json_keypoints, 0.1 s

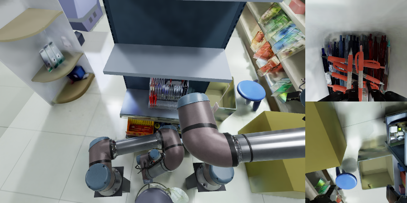R 243 -661 432, 43 -21 -88, 42 91 -1, 87. L 202 -25 -467, 3 -15 -99, 99 -14 6, 16. Camera -102 23 998, 57 -1 -82, -4 -100 -2
{"right": {"points": [191.7, -635.5, 537.7, 220.6, -709.4, 432.8, 265.4, -611.7, 431.4]}, "left": {"points": [198.0, -7.5, -348.5, 219.8, -27.9, -466.1, 184.3, -22.9, -468.1]}}

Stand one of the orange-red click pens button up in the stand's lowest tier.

{"right": {"points": [191.7, -635.5, 537.7, 220.6, -709.4, 432.8, 265.4, -611.7, 431.5]}, "left": {"points": [198.6, -6.8, -359.3, 220.0, -27.0, -476.9, 185.1, -22.0, -478.8]}}
